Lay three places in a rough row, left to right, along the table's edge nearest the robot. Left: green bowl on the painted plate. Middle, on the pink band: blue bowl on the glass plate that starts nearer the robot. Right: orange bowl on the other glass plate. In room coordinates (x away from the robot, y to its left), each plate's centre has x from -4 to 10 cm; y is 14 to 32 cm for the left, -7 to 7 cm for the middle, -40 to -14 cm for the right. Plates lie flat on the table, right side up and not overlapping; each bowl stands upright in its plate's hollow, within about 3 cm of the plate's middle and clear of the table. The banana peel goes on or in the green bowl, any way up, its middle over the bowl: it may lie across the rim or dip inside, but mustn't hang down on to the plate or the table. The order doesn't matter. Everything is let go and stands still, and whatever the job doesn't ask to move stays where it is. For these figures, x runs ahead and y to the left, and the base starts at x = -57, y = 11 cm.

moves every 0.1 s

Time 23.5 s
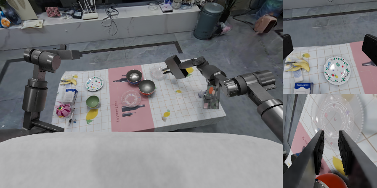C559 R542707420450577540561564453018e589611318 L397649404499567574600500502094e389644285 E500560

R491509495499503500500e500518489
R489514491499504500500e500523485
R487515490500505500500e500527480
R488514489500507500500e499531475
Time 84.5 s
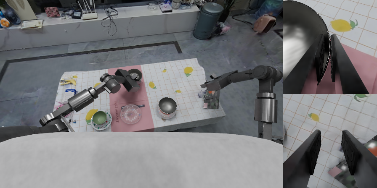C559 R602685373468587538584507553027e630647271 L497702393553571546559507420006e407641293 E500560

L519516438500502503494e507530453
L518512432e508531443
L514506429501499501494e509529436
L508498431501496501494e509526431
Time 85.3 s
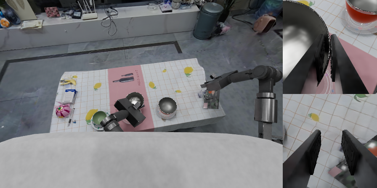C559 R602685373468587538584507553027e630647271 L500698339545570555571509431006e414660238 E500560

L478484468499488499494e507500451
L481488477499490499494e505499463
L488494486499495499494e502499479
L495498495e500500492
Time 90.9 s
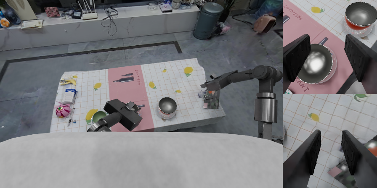C559 R602685373468587538584507553027e630647271 L494676330539571559579507439045e420660231 E500560

L500499500
hold
hold
L498504503500499501500e499501503
L492513512499497502500e496501510
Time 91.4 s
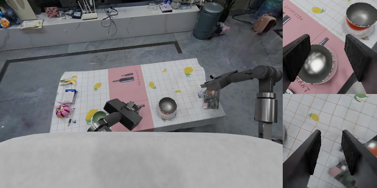C559 R602685373468587538584507553027e630647271 L493676331538571559580507440045e419660233 E500560

L484525524497494503500e492501520
L473536535495490505500e488501531
L460542546494486506500e485499539
L445545557494482506500e482497545
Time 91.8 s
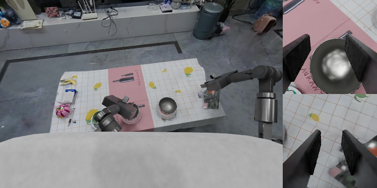C559 R602685373468587538584507553027e630647271 L482690345525577559587509452045e415660244 E500560

L430545565493478506500e479493550
L414541570493474504500e478489554
L402533571494470502500e476484555
L393524567495466500500e476480556
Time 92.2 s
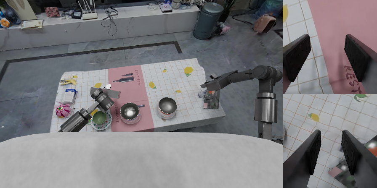C559 R602685373468587538584507553027e630647271 L446709373497584554599511489045e405655266 E500560

L389514561496464498500e476476554
L390506551497463496500e477472551
L397498542498463493500e478470547
L407494532499465492500e480469542
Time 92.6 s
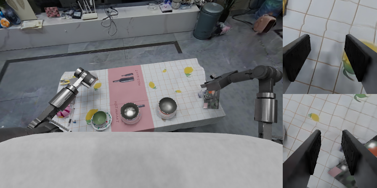C559 R602685373468587538584507553027e630647271 L398714396476588540590505544045e396643289 E500560

L421491522501467492500e482471536
L437491515501471491500e485474529
L453492510501477492500e488477523
L468492506501483494500e491483516
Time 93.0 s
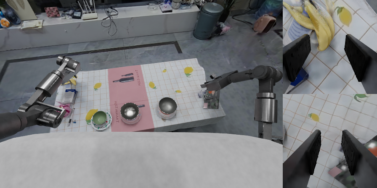C559 R602685373468587538584507553027e630647271 L368710403472592528559494580045e389631302 E500560

L482496503500491496500e495490509
L494499502500497499500e498497503
hold
hold
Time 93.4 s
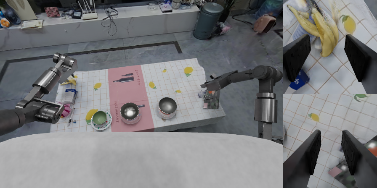C559 R602685373468587538584507553027e630647271 L365710403472592527555492583045e388629304 E500560

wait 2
L503505498
L506509496
L507509496501499499500
L503512498
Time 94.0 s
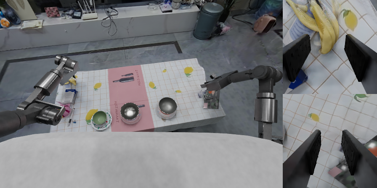C559 R602685373468587538584507553027e630647271 L367713402473592527554491584045e389630303 E500560

L499514501
L497514502
L497513503
L498513503
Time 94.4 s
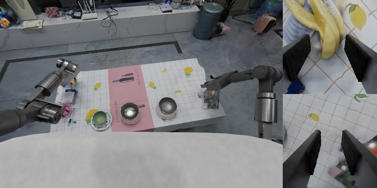C559 R602685373468587538584507553027e630647271 L366719403473592527554491584045e389629304 E500560

L499512502
L499506502500500500460
L500501501500500500460
L501500500500500500475
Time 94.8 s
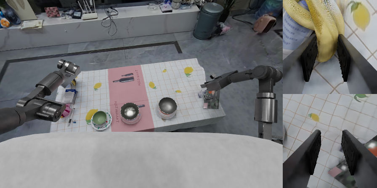C559 R602685373468587538584507553027e630647271 L366722403473592527554491584023e389627306 E500559

L500501499500500500477
L500501500500500500477
L500501500500500500477
L500494500
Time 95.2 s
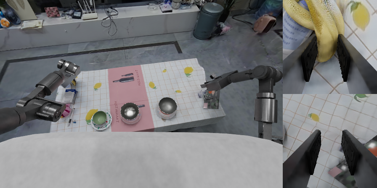C559 R602685373468587538584507553027e630647271 L366721403473592527554491584023e389627306 E500560

L500488500
L500487500
L500488499
L499488499
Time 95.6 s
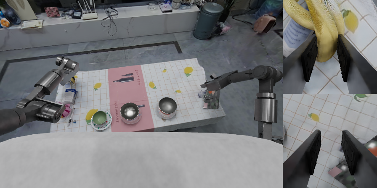C559 R602685373468587538584507553027e630647271 L366714404473592528554491584023e389628305 E500560

L499488500
L500487500
L500492500
L500493500
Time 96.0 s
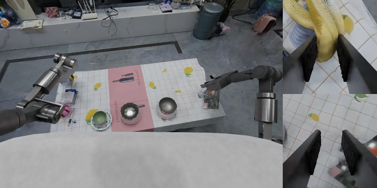C559 R602685373468587538584507553027e630647271 L366710404473592528554491584023e388629304 E500560

L500489500
L500487500
L500487499
L499487500
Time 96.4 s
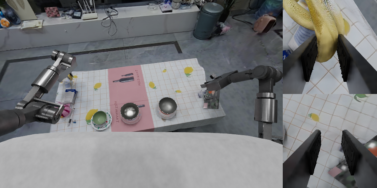C559 R602685373468587538584507553027e630647271 L366705404473592528554491584023e388629304 E500560

L500487500
L500487500
L500493500
hold
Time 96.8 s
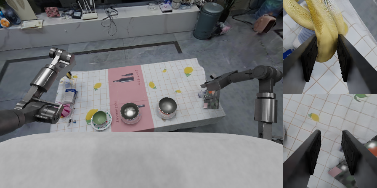C559 R602685373468587538584507553027e630647271 L366700404473592527554491584023e387629304 E500560

hold
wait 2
L505502496499500501490e503503499
L520507485498501503490e509511492
L540513471497502506490e517522481
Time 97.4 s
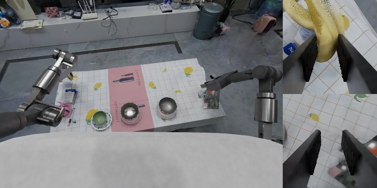C559 R602685373468587538584507553027e630647271 L372701399470592526555495584023e390633300 E500560

L559517455496501507490e525529472
L575516441497501506490e532534463
L585512429499500505490e536536454
L589504420500498503490e539533449
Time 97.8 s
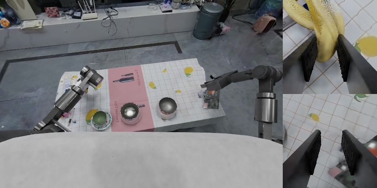C559 R602685373468587538584507553027e630647271 L400706377462590523554501584023e402645287 E500560

L586495414502496499490e540528445
L578488412503494496490e538523444
L566484416502493494490e535517448
L551482428502492493490e530510456
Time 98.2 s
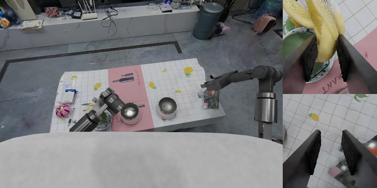C559 R602685373468587538584507553027e630647271 L436699337465591524545494589023e419655263 E500560

L535485445501493494490e522506466
L519491468500496496490e513503481
L507497488e505501493
L501500498
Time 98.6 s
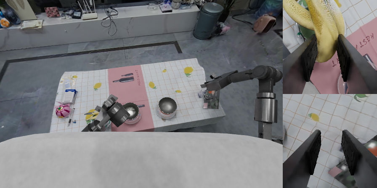C559 R602685373468587538584507553027e630647271 L444696325469592522540492591023e424656254 E500560

hold
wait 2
L501506499
L500512499
L500515499
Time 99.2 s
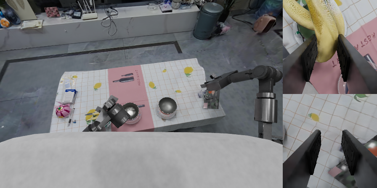C559 R602685373468587538584507553027e630647271 L444698325469592523540491591023e424657254 E500560

L500515499e488502505
L500514499e486502507
L500513500
L500512500
